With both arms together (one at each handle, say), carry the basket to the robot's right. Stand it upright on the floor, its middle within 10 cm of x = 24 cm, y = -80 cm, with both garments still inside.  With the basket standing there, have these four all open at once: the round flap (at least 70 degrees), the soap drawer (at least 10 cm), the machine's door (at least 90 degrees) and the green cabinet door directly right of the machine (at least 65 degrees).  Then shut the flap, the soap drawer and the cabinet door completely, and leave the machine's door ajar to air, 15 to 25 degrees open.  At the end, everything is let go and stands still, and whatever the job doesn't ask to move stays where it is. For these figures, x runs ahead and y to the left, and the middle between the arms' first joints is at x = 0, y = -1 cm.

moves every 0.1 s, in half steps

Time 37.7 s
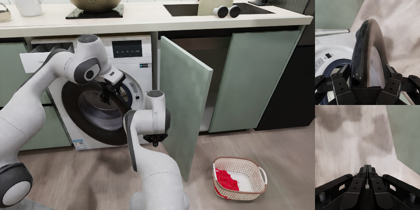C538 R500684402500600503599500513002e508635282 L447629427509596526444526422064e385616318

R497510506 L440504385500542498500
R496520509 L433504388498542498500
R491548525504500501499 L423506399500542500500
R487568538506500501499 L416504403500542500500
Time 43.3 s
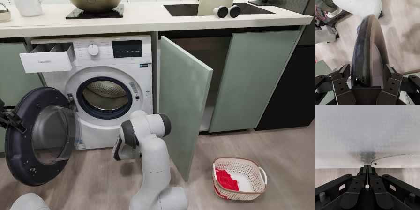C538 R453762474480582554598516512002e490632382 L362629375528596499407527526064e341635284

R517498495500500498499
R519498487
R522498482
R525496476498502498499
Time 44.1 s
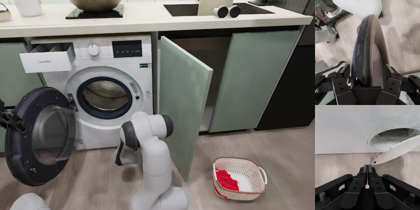C538 R457762462481584551598514513002e493628377 L362629375528596499407527526064e341635284

R550496458499502494499
R555496467499502494499
R558496472499502494499
R558496482499502494499
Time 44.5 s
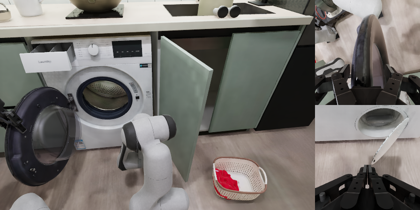C538 R465762454484586549599511513002e495625372 L362629375528596499407527526064e341635284

R553496489499502494499
R543496498
R522496500
R520496502500500498499
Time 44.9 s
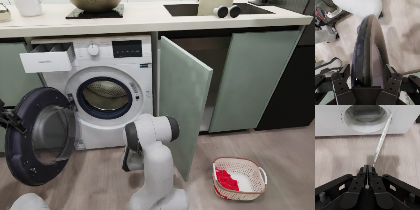C538 R472762452487586549599508512002e497624370 L362629375528596499407527526064e341635284

R520496504
R526496505501500496499
R526496505
R519496508500500498499
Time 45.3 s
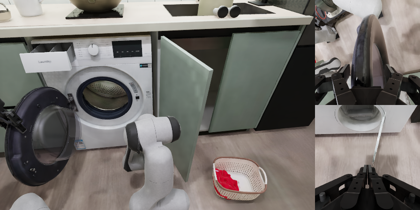C538 R475762451488587548599507512002e498623369 L362629375528596499407527526064e341635284

R519496508
R519496506500500498499
R513496506
R503496509
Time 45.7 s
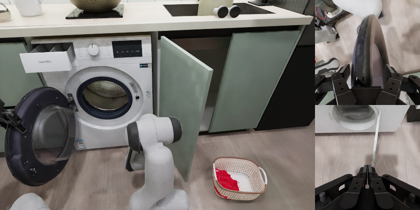C538 R478762451489587548599506512002e499623368 L362629375528596499407527526064e341635284

R501496508
R504496509
R500500500
hold
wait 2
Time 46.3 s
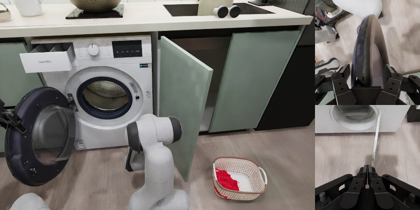C538 R478762451489587548599506512002e499623369 L362629375528596499407527526064e341635284

hold
hold
hold
hold
R501500494
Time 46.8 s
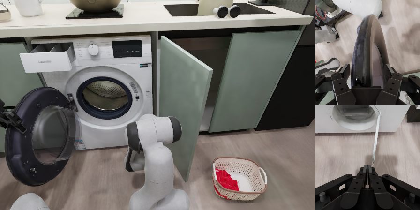C538 R478762451489587548599506512002e499623368 L362629375528596499407527526064e341635284

R502498490
R503498474498500500499
R504496464
R519494465497500495499
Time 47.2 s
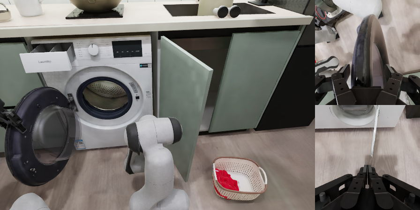C538 R480762446490587548599505512002e499622366 L362629375528596499407527526064e341635284

R533496475
R551496497499500492499
R559500509501498492499
R544500524501500494499
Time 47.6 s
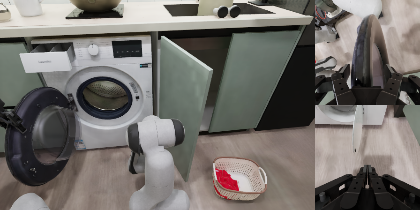C538 R490762446494588548599500512002e501621364 L362629375528596499407527526064e341635284

R523502533499500496499
R497502540
R483500540498500502499
R464502522499500506499
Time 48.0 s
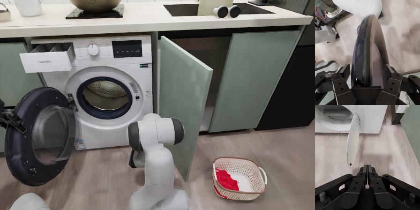C538 R489761454495588548599499512002e500622367 L362629375528596499407527526064e341635284

R454504508499500506499
R438502507503500509499
R430498518504500509499
R434502529504500509499
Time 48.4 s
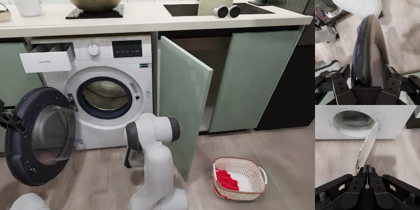C538 R476761456490586549599505513002e497624370 L362629375528596499407527526064e341635284

R439504534503500509499
R440502542504500509499
R447502547504502509499
R457502549503502507499
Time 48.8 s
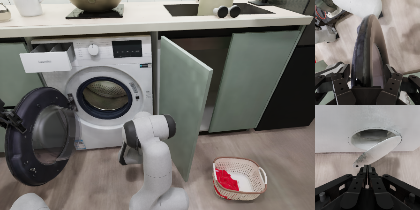C538 R465762465485584552599510512002e494628377 L362629375528596499407527526064e341635284

R462502550503500505499
R477500536
R487502524502500500499
R496502511
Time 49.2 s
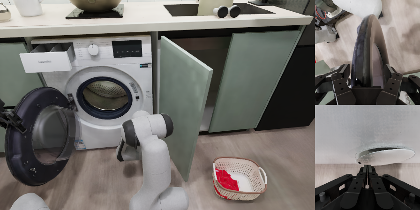C538 R461762472484583554599511512002e492631380 L362629375528596499407527526064e341635284

R496500509
R499502504
hold
hold
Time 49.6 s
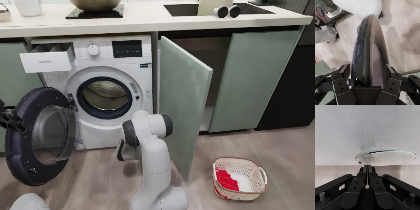C538 R460762473484583554599511512002e492631381 L362629375528596499407527526064e341635284

hold
R498498502502500500499
R497498506
R498498510
R498502510
R498500512
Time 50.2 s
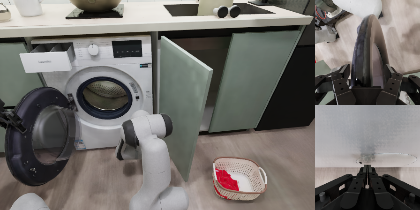C538 R460762474484582555599511512002e492631381 L362629375528596499407527526064e341635284

R498500512502500502499
R500500500500500500499
hold
hold
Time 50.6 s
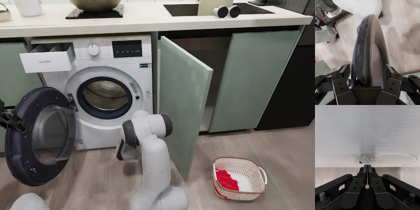C538 R460762474484582555599511512002e492631381 L362629375528596499407527526064e341635284

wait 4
R501496494
R502492488
R508480467
R511472451498500500499
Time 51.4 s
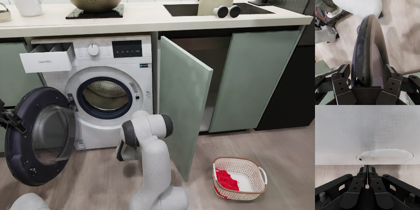C538 R461760470484582555599511512002e493628376 L362629375528596499407527526064e341635284

R531452430489500496499
R551438420481500492499
R566422414475498489499
R567422411474498489499
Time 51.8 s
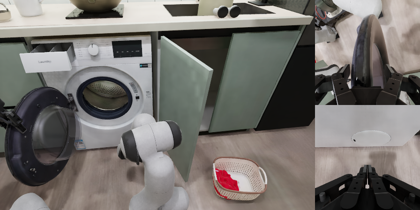C538 R471747455488589543599508512002e498618352 L362629375528596499407527526064e341635284

R570430415475504489499
R571428423480508488499
R561430432486512489499
R563432442492520490499
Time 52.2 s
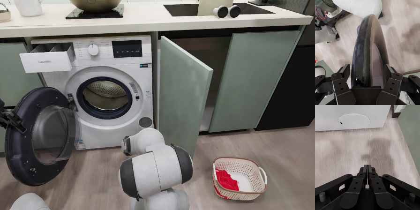C538 R485732440496595531600502504002e501617321 L362629375528596499407527526064e341635284

R563432457500528490499
R562436460504534489499
R558436470510542488499 L510500502500498500500
R559438478516546489499 L520500502500494500500
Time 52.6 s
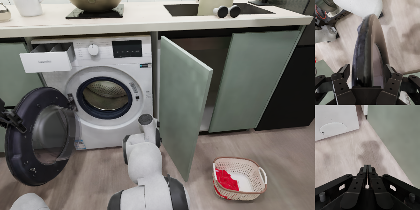C538 R497717433511593535597497477002e495624300 L363629375528596499407527525064e341635284

R558440482519548487499 L544500504500486500500
R558440482516548489499 L562500505500480502500
R556438482516548489499 L590502510500474500500
R556436484518548489499 L607502513500468500500
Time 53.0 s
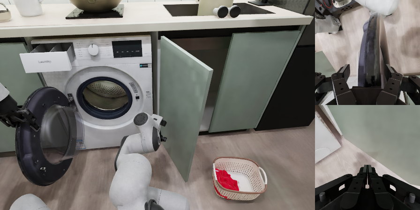C538 R508704430529587540584497445002e483633288 L377629377527596504404527509064e346633281

R558440484519548487499 L618504523500464500500
R560440484517548487499e441536487 L619504528500460500500
R562454495512536490499e458514509 L619504536500460500500
R562464505509524494499 L618506542500460500500
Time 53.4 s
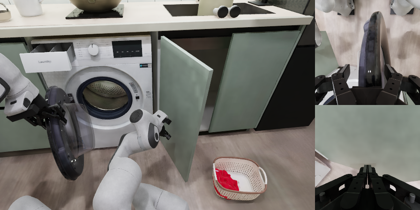C538 R519693428546580538564500423002e473639287 L401629384525596512406527481064e356629281

R568486518505510497499 L613504551498460502500
R574496528503500496499 L611504559498460500500
R581504545500488498499 L606504568498460500500
R500500500500500500499 L500500500500500500500
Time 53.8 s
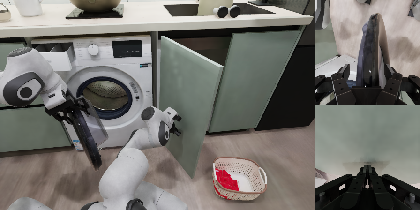C538 R533692433547579540564501424002e472634294 L420629394521596517412526460064e365624286

R500500500500500500499 L500500500500500500500
R485494491 L476496486
R528502505 L502496502
R517508505 L511504504
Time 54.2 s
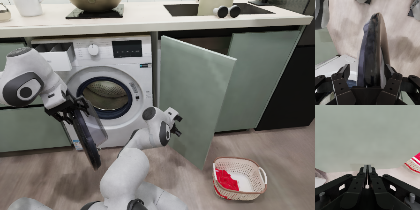C538 R532692433546579540565500424002e472634294 L418629393522596517413527459064e366624286

R495498503
hold
R503502496
hold
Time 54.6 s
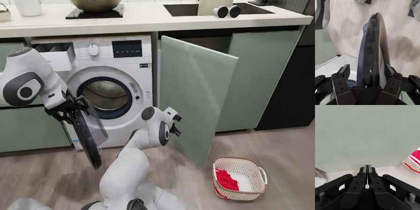C538 R531692433547579540565500424002e472634294 L418629394522596517413527459064e366624286

hold
hold
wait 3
R509500506 L508502503
R518502511500496500499 L515502507500496500500
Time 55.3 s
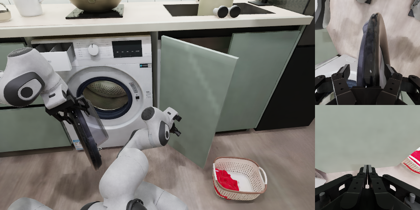C538 R532692433547578540565500424002e472634295 L419629394521596517413527458064e366624287

R540504526500492498499 L535502519500490502500
R557508535500488500499 L550504527500488502500
R569508545500486498499 L561504544500482502500
R568506553500484498499 L563502554500476500500
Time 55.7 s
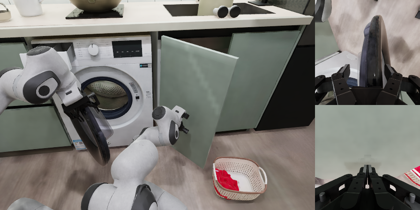C538 R544693440545577544571499430002e477627305 L429630401518596519418526448064e371621292

R558502559502482498499 L562500560500474500500
R554500561502480500499 L560500564500474500500
R556502573504476499499 L553498569502472500500
R556502583504476499499 L548496572502472500500
